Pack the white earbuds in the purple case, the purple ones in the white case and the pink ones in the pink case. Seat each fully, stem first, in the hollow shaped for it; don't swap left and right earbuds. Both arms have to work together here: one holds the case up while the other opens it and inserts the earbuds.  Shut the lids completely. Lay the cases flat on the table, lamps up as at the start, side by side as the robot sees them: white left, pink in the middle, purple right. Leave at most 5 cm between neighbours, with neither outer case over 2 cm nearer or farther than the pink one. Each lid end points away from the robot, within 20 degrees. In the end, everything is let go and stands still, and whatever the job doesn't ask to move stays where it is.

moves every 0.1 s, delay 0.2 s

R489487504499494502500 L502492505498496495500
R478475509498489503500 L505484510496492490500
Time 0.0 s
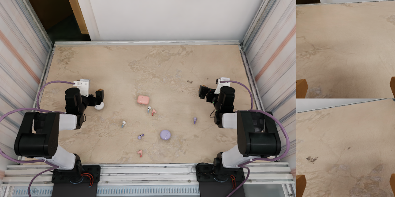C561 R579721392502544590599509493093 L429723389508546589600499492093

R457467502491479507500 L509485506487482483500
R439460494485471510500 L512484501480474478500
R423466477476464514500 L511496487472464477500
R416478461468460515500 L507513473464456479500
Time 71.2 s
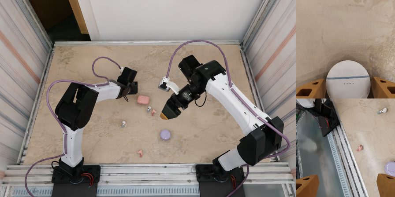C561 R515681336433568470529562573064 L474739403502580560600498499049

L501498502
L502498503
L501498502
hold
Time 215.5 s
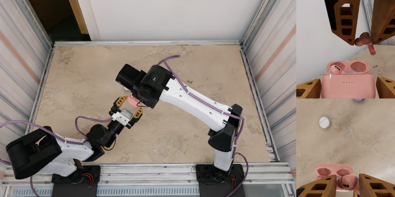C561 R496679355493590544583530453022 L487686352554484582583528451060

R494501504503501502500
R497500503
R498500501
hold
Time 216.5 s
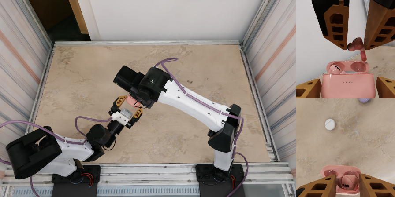C561 R494679357491587548581534453022 L487686352554483582583528451060

R494509498504502500500
R496504502503502501500
R498501502
R499499502
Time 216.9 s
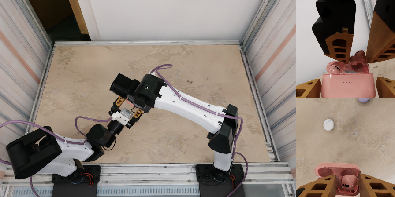C561 R492683355494586551582534453022 L487686352554483582583528451060

hold
hold
hold
R500502499
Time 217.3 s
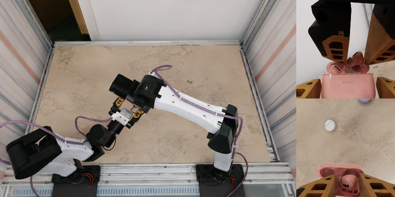C561 R491683356493585552581535453022 L487686352554483582583528451060

R499503497
R498505495
R498505495
R499503496
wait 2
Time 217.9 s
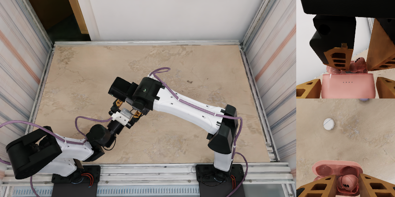C561 R491685354494585552581535453022 L487686353554484582583528451060

R500498499
R500498499
R500498499
R500498499
R500498499
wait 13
R501499500500500500514
R501499500500500500507
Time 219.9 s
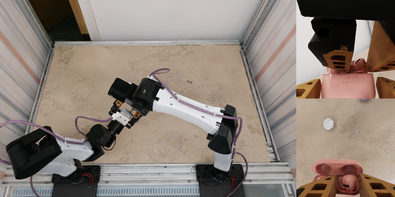C561 R491685354494585552581535453022 L487687353554484582583528451060

hold
L502499498
L502500498
L502500498
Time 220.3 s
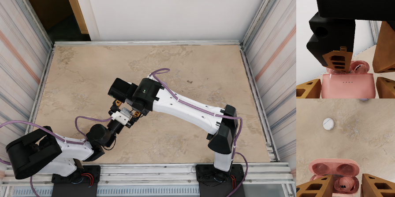C561 R491686354494585552581535453030 L486686353553484583583528452060

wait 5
R502483500501500502500
R504467500501500503500
R508456501501499504500 L501500500500501500490
R514458501499498501500 L502501500500502501490
R527472501496493499505 L506502503499507502490
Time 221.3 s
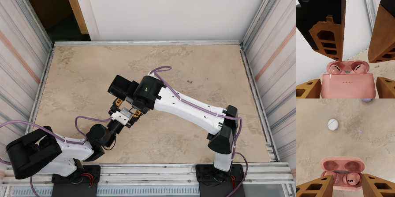C561 R490679355490583554579540454030 L486686353553484583583528452060

R534479502494487499505 L510504506497512503490
R533495506491479502510 L512508509494518504490
R525507507489471504507 L514514507491524504490
R508518506487465508511 L514519502487528505490
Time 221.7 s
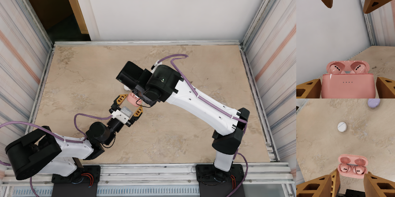C561 R496666355483583553579544458035 L488686355558484580580529447060

R491521506487461513508 L514523497484531505490
R478527505486459516511 L510523492482532504490
R473530502485459518507 L506522488480532503490
R468524497486459522511 L501520484478532502490
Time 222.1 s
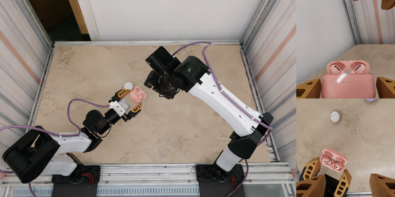C561 R506671358468588535586542471049 L489688359574491566566526430060

R466520493486459525508 L497517481477531501490
R464525491489459525510 L495514479479527500490
R465529490491459526506 L495512479481523500490
R469529491495465522505 L498510482485516500490
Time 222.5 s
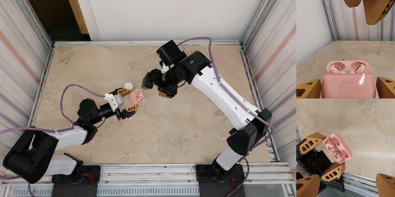C561 R502677357447584508584554493063 L487691358589501546545514412060

R473526495498471520500 L500508487489510500490
R477519498500481515500 L500507492492506501490
R481515500500488512500 L499506496493503501490
R485511502499492509500 L498506499494501501490
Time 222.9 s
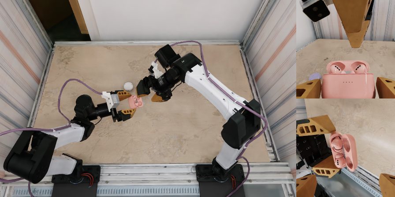C561 R496685354436575485574566513068 L486692354595503531531506405060

R489510502498494507500 L498505501494500501490
R491509502497496505500 L498505501495499501490
R492510502496496505500 L499504501497499501490
R492511502496497504500 L499502501
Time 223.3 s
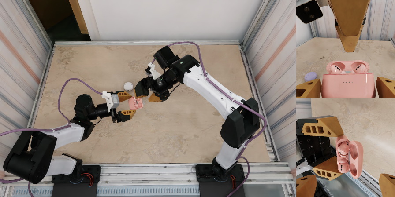C561 R494685354433572484570569518068 L486693353596505529529502404060

R493511502496497504500
R494510501497497503500
R496505500498498503500
R497500499
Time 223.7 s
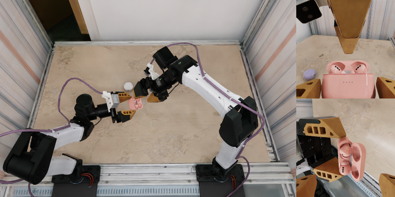C561 R493687354432571481569570518068 L486694353595506529529500404060

hold
hold
hold
hold
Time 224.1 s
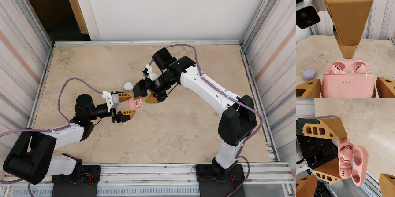C561 R491688354431569479566572519068 L486694353595506529529500404060

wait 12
R498504500499500501500
R494508500498500503500
R490508499499500504500
R486504499499500505500
R484496499500501505500
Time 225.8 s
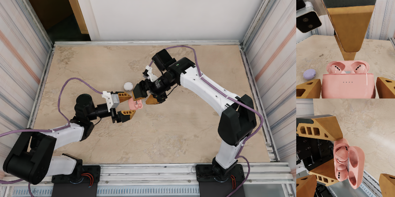C561 R492691354431569478567572518068 L486694353595506529529500404060

R483491498500501505500
R483489496500500504500
R485487495500499503500
R489484496500499503500
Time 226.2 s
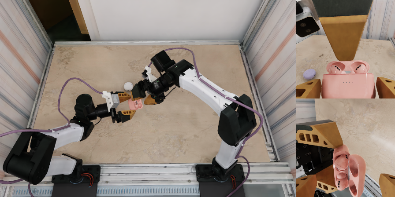C561 R489691354429567480565574516068 L486694353595506529529500404060

R491482499501500503500
R491479499501500503500
R492479498
R492478497
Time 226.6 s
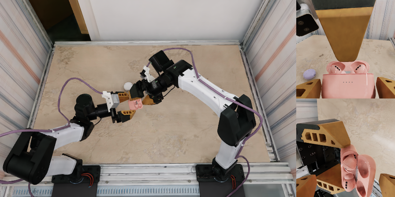C561 R488690354428567480565575516068 L486694353595506529529500404060

R492479495
R492478495500499502500 L500502499
R491478495 L500504499
R493479495 L500505499
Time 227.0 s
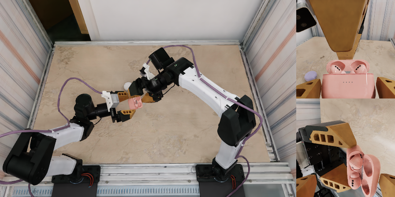C561 R487686354428566481564575516069 L486692353595505529529502404060

R496480496 L500505499
R494489495499499502500 L500504499
R491497493 L500504499
R489502493 L500504499
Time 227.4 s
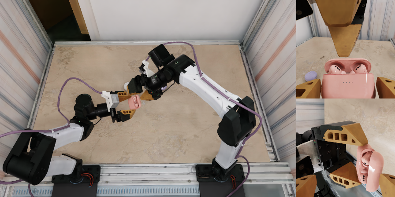C561 R486682355427566482563575518069 L486692353595505529529502404060

R487504493 L500504499
R486505494 L500504499
R486505496500500502500 L500504499
R486506497 L500503499
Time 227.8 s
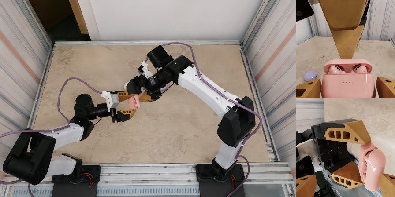C561 R485682353427565481563576517069 L486692353595505529529501404060

R485505496
R486502495502499502500
R487500495502498502500 L501496499
R488500494502498502500 L501496500
